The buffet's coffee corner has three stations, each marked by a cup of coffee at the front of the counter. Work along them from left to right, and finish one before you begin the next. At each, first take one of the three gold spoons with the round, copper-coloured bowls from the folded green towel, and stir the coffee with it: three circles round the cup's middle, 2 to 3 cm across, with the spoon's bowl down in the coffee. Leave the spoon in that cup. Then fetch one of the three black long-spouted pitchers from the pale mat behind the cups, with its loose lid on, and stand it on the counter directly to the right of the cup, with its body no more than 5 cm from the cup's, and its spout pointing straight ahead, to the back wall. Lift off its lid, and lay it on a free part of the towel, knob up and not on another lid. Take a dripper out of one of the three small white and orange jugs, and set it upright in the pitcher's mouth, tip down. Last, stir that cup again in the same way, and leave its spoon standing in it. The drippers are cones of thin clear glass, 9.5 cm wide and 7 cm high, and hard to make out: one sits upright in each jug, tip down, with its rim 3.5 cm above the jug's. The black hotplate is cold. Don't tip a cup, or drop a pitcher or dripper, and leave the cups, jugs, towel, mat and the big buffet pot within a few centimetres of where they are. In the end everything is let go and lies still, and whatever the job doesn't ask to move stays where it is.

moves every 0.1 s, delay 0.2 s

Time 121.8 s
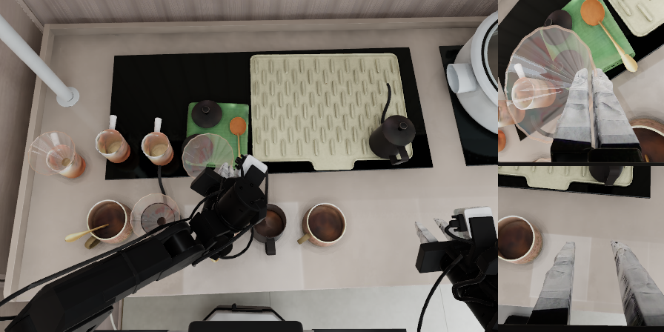C572 R585662277492567574599500510034 L497675305506560580578546459005

L537508478
L537508477
L534508473
L532508471
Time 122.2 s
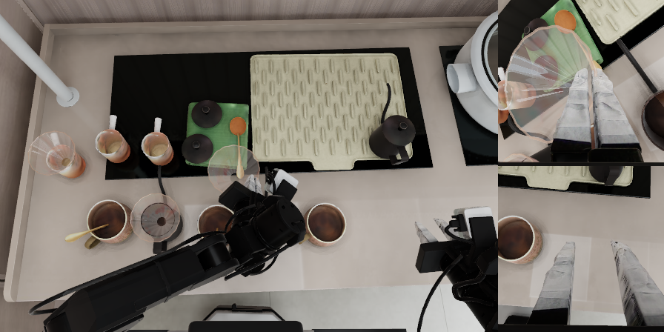C572 R585662277492567574599500510034 L510675299507560580579545459005

L528509468499502502495
L525509468
L517509476
L514510480
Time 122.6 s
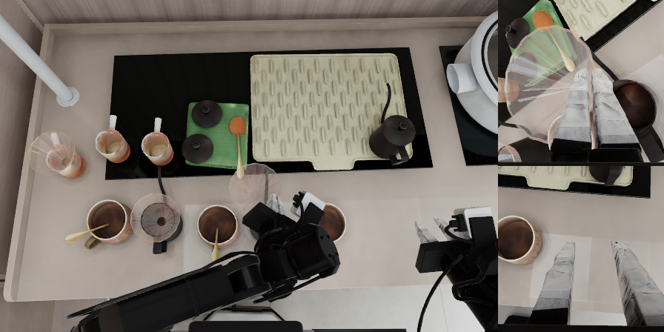C572 R585662277492567574599500510034 L520675289507561579579544459005

L510511483
L509510484
L509510485
L507508489
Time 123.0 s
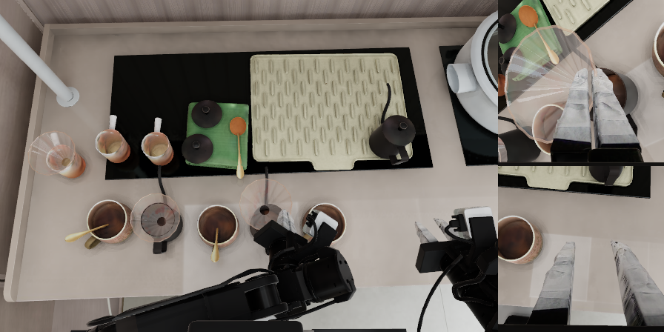C572 R585662277492567574599500510034 L524677282508561579579545458005

L504509492
L502510494
L502510495500500501495
L502510495
